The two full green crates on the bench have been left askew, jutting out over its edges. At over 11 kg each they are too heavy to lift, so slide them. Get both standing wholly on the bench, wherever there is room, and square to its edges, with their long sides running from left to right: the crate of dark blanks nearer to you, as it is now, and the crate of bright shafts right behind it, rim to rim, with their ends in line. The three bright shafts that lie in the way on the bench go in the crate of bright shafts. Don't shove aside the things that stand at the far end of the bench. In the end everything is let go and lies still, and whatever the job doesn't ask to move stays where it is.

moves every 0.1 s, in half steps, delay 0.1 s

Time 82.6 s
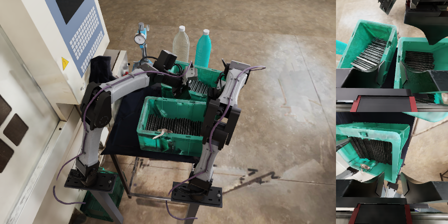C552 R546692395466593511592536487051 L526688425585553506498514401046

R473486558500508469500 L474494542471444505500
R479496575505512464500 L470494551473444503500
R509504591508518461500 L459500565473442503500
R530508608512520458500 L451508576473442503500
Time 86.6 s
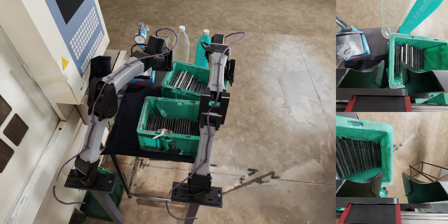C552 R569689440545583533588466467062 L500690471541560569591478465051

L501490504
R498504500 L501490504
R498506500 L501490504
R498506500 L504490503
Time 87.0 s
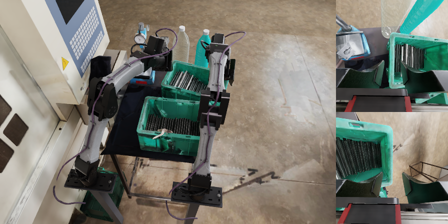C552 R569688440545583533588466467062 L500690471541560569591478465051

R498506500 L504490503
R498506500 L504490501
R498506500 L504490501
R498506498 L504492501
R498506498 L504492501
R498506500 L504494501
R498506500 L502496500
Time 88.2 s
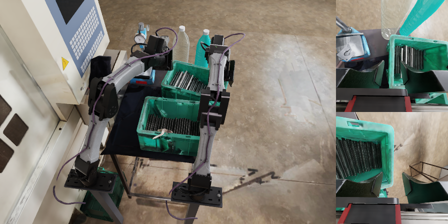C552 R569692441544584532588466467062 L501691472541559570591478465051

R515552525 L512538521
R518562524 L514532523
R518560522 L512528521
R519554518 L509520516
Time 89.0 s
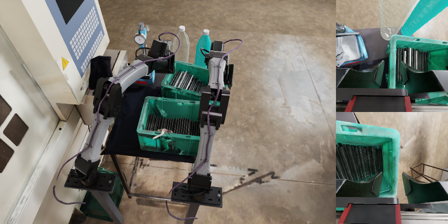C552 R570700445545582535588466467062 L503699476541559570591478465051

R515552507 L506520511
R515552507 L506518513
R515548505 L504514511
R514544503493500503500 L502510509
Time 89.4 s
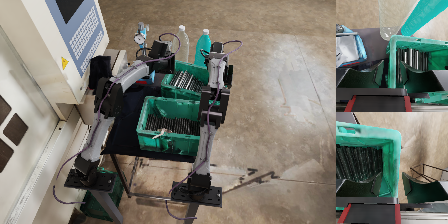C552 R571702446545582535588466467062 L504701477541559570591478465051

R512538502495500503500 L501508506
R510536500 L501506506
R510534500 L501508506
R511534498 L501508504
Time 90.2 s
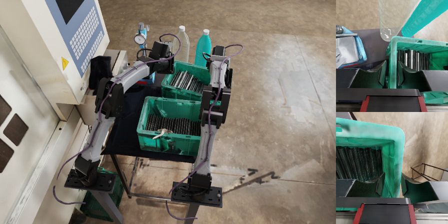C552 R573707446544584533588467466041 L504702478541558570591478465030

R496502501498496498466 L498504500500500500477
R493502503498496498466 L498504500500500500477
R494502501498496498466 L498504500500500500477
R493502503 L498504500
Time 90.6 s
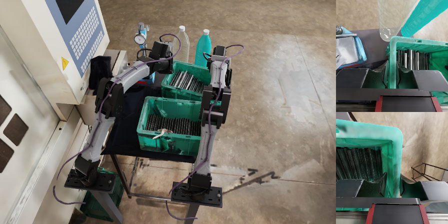C552 R573707446544584533588467466035 L505702478542558570591478464023

R496502501 L498504500
R496502501 L498504500
R494502501 L498504500
R493502503 L498504500
R493502503 L498504500
R494502501 L498504500
R496502501 L498504500
R478468508508496502490 L478470506506494503490
R463436513518494503490 L457436510511488504490
R469444510514494503490 L464444509509490504490
R478452508512496500490 L468454508507492503490
R482458507508496500490 L472458507507492503490
R485464505508496500490 L477464506506494501490
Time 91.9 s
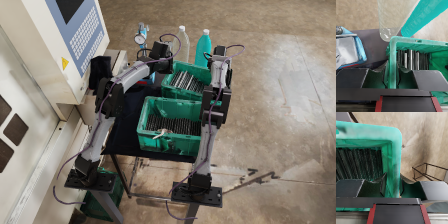C552 R573707446543584533588469464033 L505702478542558570591478464023

R485464505508496500490 L474464507506494501490
R487468506506496499490 L478468506506494501490
R489472504505496497490 L481472504504496501490
R491474504505496497490 L483474505504496501490
R493478503 L483478505
R493480503503496496490 L485480503
R495484503 L487482504
R495484503 L487484504
R495484503 L487482504
R495484503 L487484504
R495484503 L487482504
R493482503 L487482504
R493484503 L487484504
R495482503 L487482504
R495482503 L487484504
R477456506510494500490 L477450504508494502490
R457428510517492505490 L466416506514492501490
R460430509517494505490 L468416506512492500490
R462430509516494503490 L468418506512492500490
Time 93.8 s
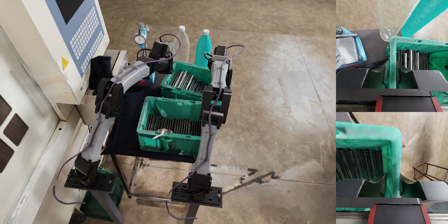C552 R573707446542584534588470464033 L505702478542558570591478464023

R466434508514494501490 L471422505512492500490
R468438508514494501490 L473426505512492500490
R470444506512496500490 L475434505510492500490
R474448507510496500490 L477440506510494500490
R477454506510496500490 L479446504508494500490
R478460506508496500490 L481452504508494500490
R483466505508496500490 L483458505506494499490
R485470505506496499490 L485464503506496501490
R485470505506496499490 L485464503506496501490
R487474504 L487470504504496501490
R489480504504498499490 L487476504
R491484502 L489480502
R493488503502498498490 L491484502502498500490
R493488503 L491484502
R493488503 L491484502
R493488503 L491484502
R493488503 L491484502
R493488503 L491484502
R493488503 L491486502
R493488503 L491486502
R493488503 L491486502
R491488502 L491486502
R491488502 L491486502
R489460496506500499490 L494486501
R486432489509502498490 L494486501
R486434489509500498490 L494486501
R488434489509502498490 L494486501
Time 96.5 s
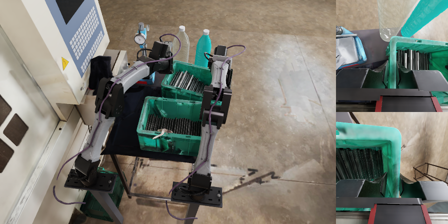C552 R573707446542584534589471464032 L505702478542558570591478464023

R488434489509502496490 L494486501
R488434489509502496490 L494486501
R488434489509500496490 L494488501
R488434489509500496490 L494486501
R488436489509500496490 L494486501
R489436492509500496490 L494488501
R489436492509500496490 L494488501
R489436492509500496490 L494488501
R489436492509500496490 L494488501
R489436492509500496490 L494488501
R484448497508500500490 L494488501
R482458501508498502490 L494488501
R479466504507498503490 L494488501
R477474506507496505490 L494488501
R474478509507496505490 L494488501
R474478507507496505490 L494488501
R474478507507496505490 L494488501
R475480505505496505490 L494488501
R475480505505496505490 L494488501
R477482504505496505490 L494488501
R479484504503496505490 L494488501
R481486502 L494488501
R483486503504498503490 L494488501
R485488501 L494488501
R487490502 L494488501
R488492500502498500490 L494488501
R490492500 L494488501
R492494500 L494488501
R492492500 L494488501
R492494500 L494488501
R492494500 L494488501
R492492500 L494488501
R492494500 L494488501
R492494500 L494488501
R492494500 L494486501
R492494500 L494488501
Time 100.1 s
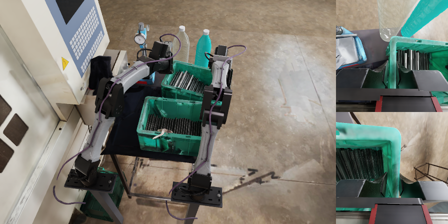C552 R573707446541585534589472464032 L505702478542558570591478464023

R472480499501494504490 L470480496501494504490
R451470499502488509490 L446474494498490510490
R437460498502484511490 L431476489495486513490
R423450497504480513490 L414476483492484519490
R411440499505476515490 L398476478489482524490
R394432498507472518490 L381474475488480528490
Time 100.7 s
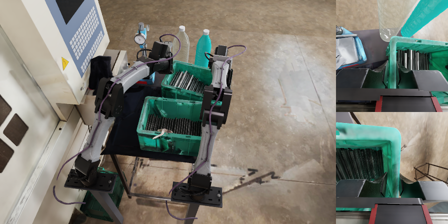C552 R573707446541585534589472464032 L505702478542558570591478464023

R394432498507470518490 L379474473488478528490
R393432498507470518490 L377474472488478528490
R394432500507470516490 L379474475489476526490
R396432502508470512490 L378474477490474522490
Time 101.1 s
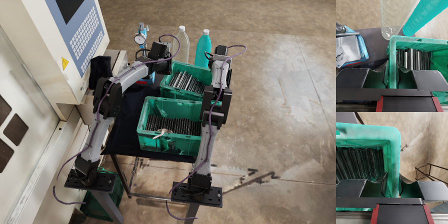C552 R571707446537586535590475465030 L502701477540559570591481464022

R393432504508468510490 L376474476492472521490
R391432507509468508490 L372474475492470521490
R390432509511466508490 L361472473492468521490
R384432512511464508490 L357474468492466521490
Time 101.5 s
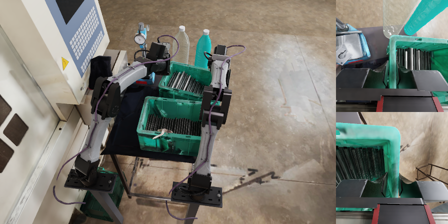C552 R570707446535587535591477466029 L500701475539560570592482465022

R386434513511464508490 L352474474492464523490
R385436515511464508490 L362476475492466521490
R389440515511464508490 L357478481488464522490
R382440518511462508490 L356480476490462522490
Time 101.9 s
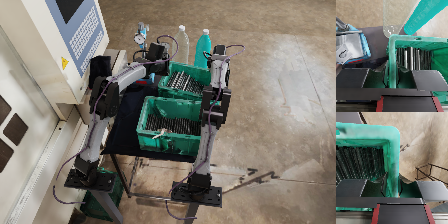C552 R569707446535587535591477467029 L499701475539559571592482465022

R386442519511462508490 L351480481488462522490
R378442521513460509490 L350482475488460522490
R382444522513462509490 L345482480487458524490
R382448522511462508490 L355488482488460522490
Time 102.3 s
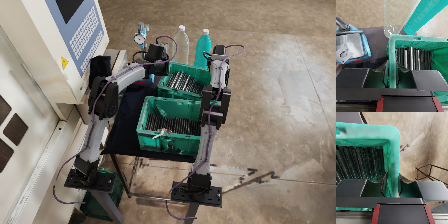C552 R568707446535587536592476467029 L498701474539558572592482465021

R379448524511460508490 L354486484487462524490
R383450524511462508490 L358488489488462522490
R379450526512460511490 L354486486488460522490
R379450526512460511490 L354486486490460522490
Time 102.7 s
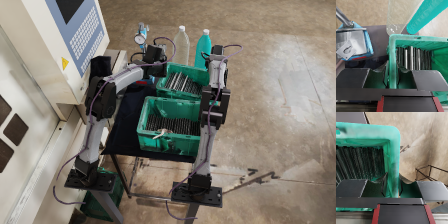C552 R566707446534587537592476470029 L495701472536559572593483467021

R379450526512460511490 L354486486492458521490
R377450525513460509490 L354484484494458521490
R377450525513460509490 L352484484494458521490
R377450525515460509490 L354484484494458521490
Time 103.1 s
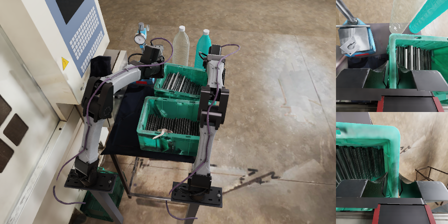C552 R563706446533587538593477473028 L492701470534559573594482470021

R379450526514460511490 L356484486494458521490
R379450526514460511490 L356484486496458522490
R379450527514460511490 L358482487496458522490
R377450527514460511490 L356482486496458522490
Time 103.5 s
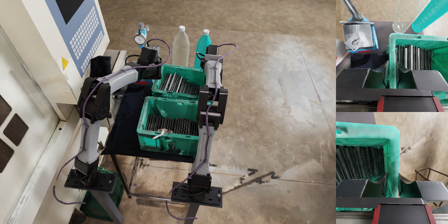C552 R560706447532587539594477476028 L488701468532559574595482474021

R366448529516458511490 L354482486495458524490
R376452529515460509490 L356484488495458524490
R374452529517460509490 L354484488495458526490
R376452529516460511490 L354482488495456524490
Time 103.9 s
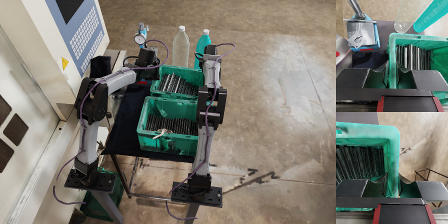C552 R558706447531587540595477478028 L486701467530559575595482476021

R376452529516460511490 L356482488497456524490
R376452531516460511490 L354482486497456524490
R379448527516462511490 L360482489497458524490
R383448526516464511490 L365480492497460524490
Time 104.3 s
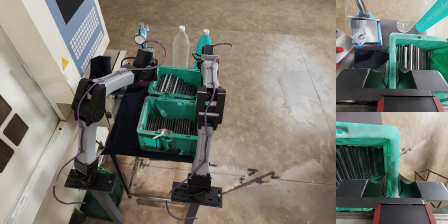C552 R556706447530586540595476480028 L483701465528559575596482479021

R401454530516468511490 L389490497498466522490
R412460532517470509490 L406496500498470520490
R420466533517472509490 L418502504499474518490
R420468535517472509490 L417506506497474518490
R426472537517474509490 L423512508497476518490
R431476540517476507490 L431516509497476516490
R435480540517476507490 L437520510497478516490
R439484543517478507490 L442524513495480513490
R443488544517478507490 L448528516495482513490
R446492547517480507490 L454530516496482511490
R448494547517480507490 L456530516496484511490
R448494547517480507490 L456530516496484511490
R448494547517480507490 L456530516496484511490
R448494547517480507490 L457530514496484511490
R448494547517480507490 L456530516496484511490
R500500500500500500490 L500500500500500500490
hold
L500502502
R496500501
R496500501
R496500501
R496500501
R496500501
R496500501
R496500501
R496500501
hold
R487488485497498504490 L489502484495498505490
R477478469493496505490 L480504468490498510490
R474470454489494506490 L475510452483500513490
R470460443486494508490 L469518437478500518490
R465452430484494509490 L464522422473502521490
R459444415480492510490 L459530407467502524490
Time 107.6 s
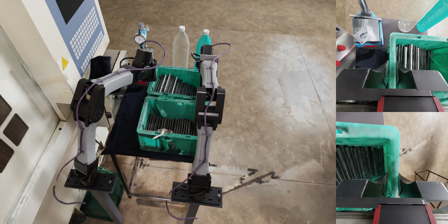C552 R555706447529587541595477480028 L482701465527560575596482480021

R457444414480492510490 L455530404467502524490
R456446412480490508490 L454530400469500525490
R454446414482488507490 L451528395469500525490
R453446418483486505490 L449530394469498523490
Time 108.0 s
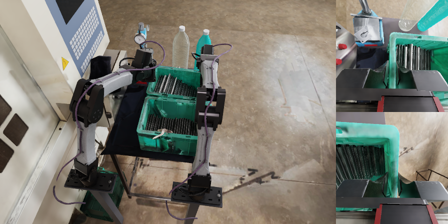C552 R554706445527588540596480480026 L481700463527560575596482480021

R452446421483484503490 L449528394469498523490
R450448419483484503490 L447528392469496523490
R447448416483484503490 L446528388469496525490
R443448414481484502490 L440530376467494524490
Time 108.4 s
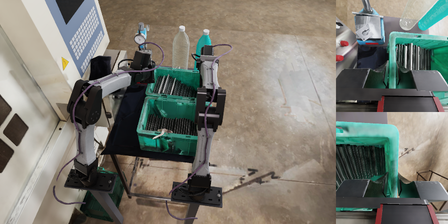C552 R553705445525588541596481481025 L479701461526560576597482481021

R440448411481482502490 L438530376469494525490
R438448409479482502490 L438530378467494524490
R444448408479486502490 L446530390467496524490
R439446403477486504490 L445530385464496526490
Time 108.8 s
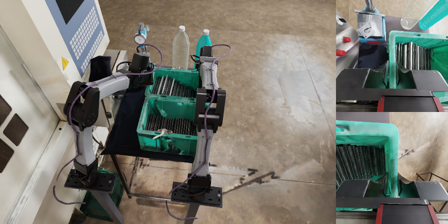C552 R552705445524587543597482484025 L478700459525559577597482482021

R448454423483488503490 L450530401469496525490
R451460436485490503490 L453532405467496524490
R452464444487490504490 L457534418471496523490
R453466446487490504490 L458536423471496523490
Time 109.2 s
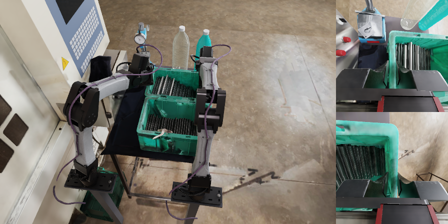C552 R552705445524586544597481484025 L478700459525558577597482482021

R456470453489492504490 L459538429473496521490
R457474461489492504490 L462540436473496521490
R457478467491492504490 L465542440476496520490
R460482474493492505490 L466542446476496520490
R461486482495494503490 L468544453478496518490
R462490485495494503490 L470546457478496518490
R462490485497494504490 L470546457478496518490
R464492487495494503490 L469548459478496518490
R463494489495494503490 L471550462478496518490
R465498489495494503490 L470552464478496518490
R500500500500500500490 L500500500500500500490
hold
R500502498 L500504498
L502504500
L504504501
L504504503
L506504503
L507504505
L509504506
L511504506
L513504509
L513504509
L511504508
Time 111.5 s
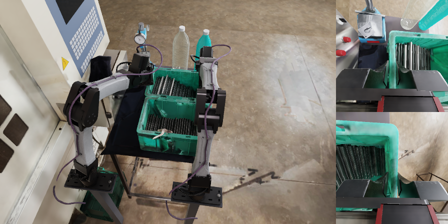C552 R552705445524586545597481484025 L478700459525558577597482482021

L511504508
L513504509
L513504509
L513504509
L511504508
L511504508
L513504509
R504504499500502500490 L520514502496504501490
R512504500500504500490 L527526495494508501490
R518506501500506500490 L534536490491510502490
R524508503502508500490 L542546484487514502490
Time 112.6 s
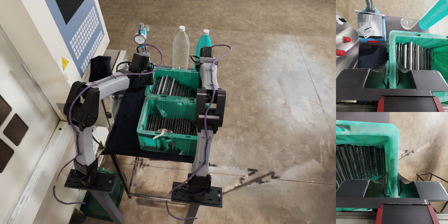C552 R552705445524586545597482484025 L478700459525559577597482482021

R520506502500508500490 L537540487489512502490
R516506501500506500490 L534536490491510502490
R514506501 L532532492492510500490
R512506500 L529528495494508501490
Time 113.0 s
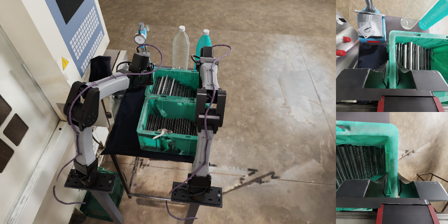C552 R552705445523586545597482484025 L478700459525559577597482482021

R512506500500504498530 L529528495494508501530
R512506500500504498530 L529528495494508501530
R512506500500504498527 L530530494494508501527
R514502501 L530534492491508502500
R516502501 L529536489491508502500
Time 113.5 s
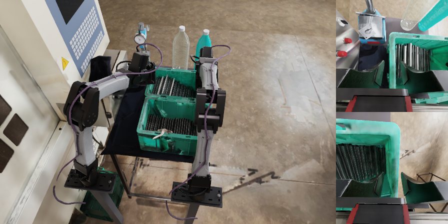C552 R551706445523587544597482484053 L478699459525558577597482482050

R516502503 L524534490491508502500
R512502502 L521528488494508501500
R505484497 L509496483496504499500
R498468487498500500500 L498466481500500498500
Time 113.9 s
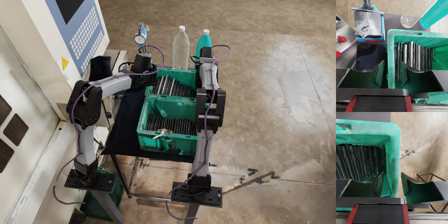C552 R551706445523586545597482484054 L480703459525561576597483482050

R492440476 L484434468
R486412465 L480398455505498497500
R486382455 L484356446509498496500
R489372443 L490328445512498492500
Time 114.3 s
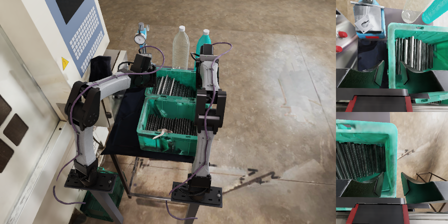C552 R551699443523586545597482484054 L478700455524564573597485481050

R490374425 L503330443511494494500
R489386410492500500500 L507350440507492497500
R492430425488500500500 L499410451502490502500
R494468446488500500500 L484456464497490504500
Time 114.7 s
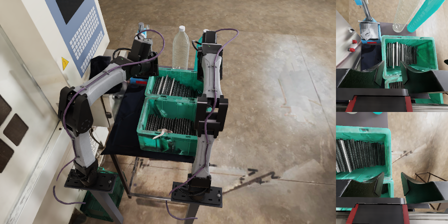C552 R550678436523584549597483483054 L483675449529557577596481478050

R496498467486500499500 L469488480497488506500
R498508479488500500500 L470488488500490502500
R497506485490500500500 L474480495502492498500
R498504489492500498500 L478476496504492499500
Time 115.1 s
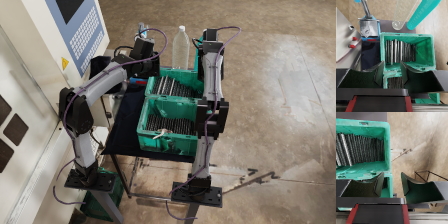C552 R550676431523586546597483484054 L484675445526560575596483480050

R499502496 L480476496504492499500
L482478499505494497500
R500506502 L488484500
R501512504 L493496503
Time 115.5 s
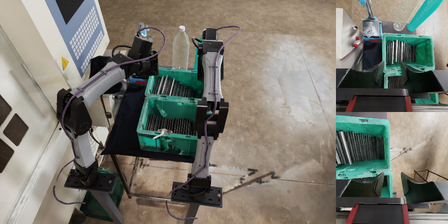C552 R549674430524586545597482484054 L482672445525559577597483482050

R501514504 L497506504
R501512506 L502512502
R499506504 L502510502
L502510502
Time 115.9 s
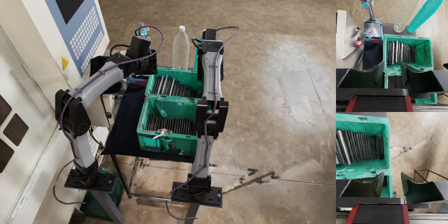C552 R549676430524587544597481484054 L481670445525558578597482483050

L502510502
L504510503
L504510501
L504510503
L504508503
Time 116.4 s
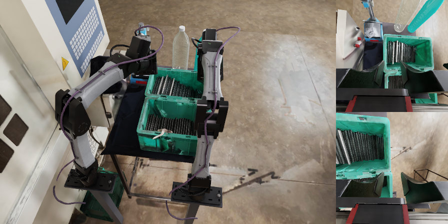C552 R549676430524587544597481484054 L481671445524558577597482483050

L504504503
L504504503
L504504503
L504504503
L504504503
L504504503
L504504501
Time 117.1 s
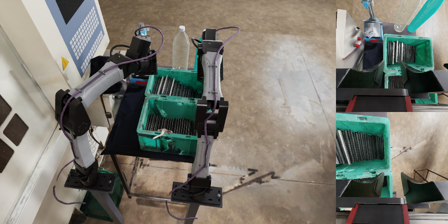C552 R549676430524587544597481484054 L481671445524558578597482483050

L502504500
hold
hold
hold
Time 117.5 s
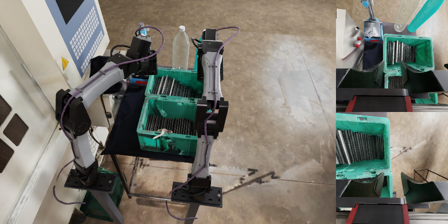C552 R549676430524587544597481484054 L481671445524558577597482483050

hold
hold
hold
hold
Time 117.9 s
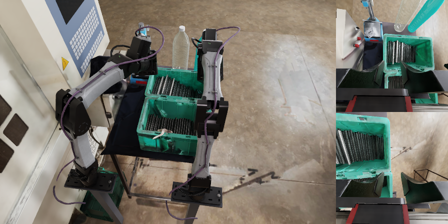C552 R549676430524587544597481484054 L481671445524558577597482483050

hold
hold
hold
hold
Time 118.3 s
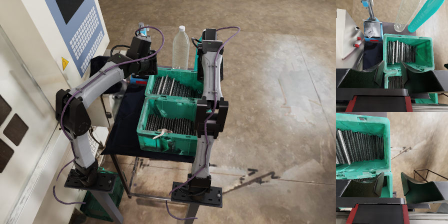C552 R549676430524587544597481484054 L481671445524558577597482483050

hold
hold
hold
hold
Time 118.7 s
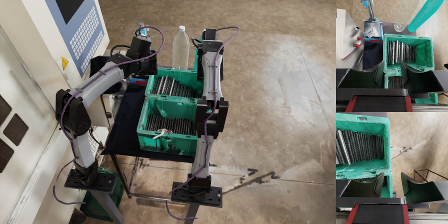C552 R549676430524587544597481484054 L481671445524558577597482483050

done
